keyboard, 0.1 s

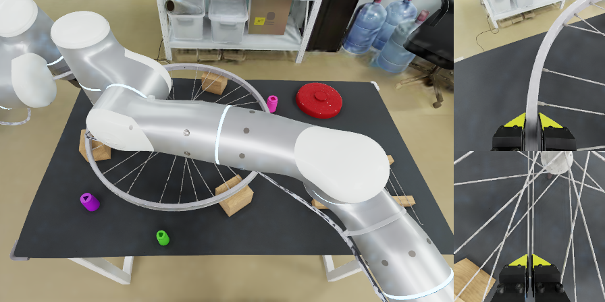R -247 638 456, 2 100 3, 76 0 -65, 4. L -380 639 642, 13 94 32, 93 0 -38, 14. Camera 722, 3 83 56, 100 -4 0

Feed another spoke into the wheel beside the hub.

R> s1 z13 L> x14
